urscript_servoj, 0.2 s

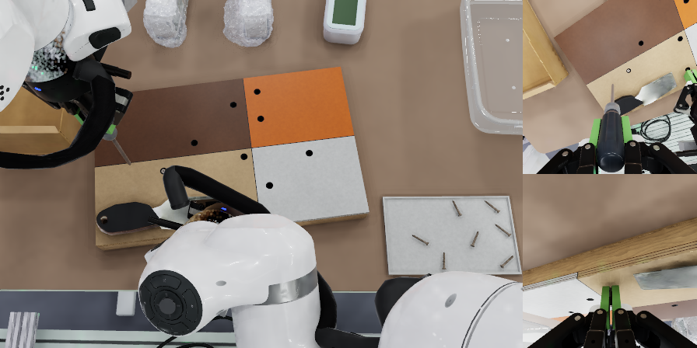R joints 59 12 0 -122 -48 134 -69, 386 58 56, 53 -14 -84, 26 97 0, 6. L joints -14 -14 -6 -121 -1 107 -2, 449 236 240, 0 0 -100, -29 -96 0, 27. Camera 153 0 856, 34 3 -94, 1 -100 -3
servoj([1.0309, 0.2126, 0.0036, -2.1280, -0.8380, 2.3453, -1.2051]) # right
rq_move(239) # right
servoj([-0.2498, -0.2523, -0.1092, -2.1057, -0.0215, 1.8618, -0.0285]) # left
rq_move(177) # left

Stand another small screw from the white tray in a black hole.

servoj([1.0299, 0.1989, 0.0057, -2.1234, -0.8247, 2.3321, -1.2236]) # right
rq_move(195) # right
servoj([-0.2125, -0.2545, -0.1455, -2.1065, -0.0272, 1.8623, -0.4090]) # left
rq_move(255) # left
